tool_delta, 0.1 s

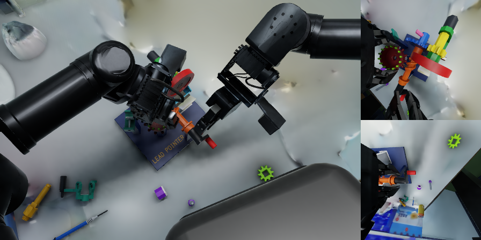R 60 733 173, -48 77 -42, -57 -64 -51, 32. L -58 729 191, 0 100 -1, 91 -1 -41, 66. Camera 907, 0 97 25, 100 0 0

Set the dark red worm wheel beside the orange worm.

R500500500500500500501 L499499505500500500474
